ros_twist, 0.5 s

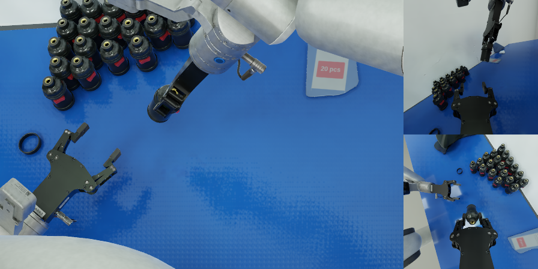R 394 17 180, 4 57 -82, 92 -33 -18, 39. L 356 151 97, 84 -54 -2, -53 -80 -29, 58. Camera 5 -202 861, 42 22 -88, 10 -98 -19

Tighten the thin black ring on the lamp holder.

right_twist: {linear: {x: -0.001, y: 0.004, z: 0.007}, angular: {x: -0.03, y: -0.44, z: 0.63}}
right_gripper: {position: 0.000}
left_twist: {linear: {x: -0.003, y: 0.104, z: -0.017}, angular: {x: -0.05, y: 0.23, z: 0.19}}
left_gripper: {position: 0.058}
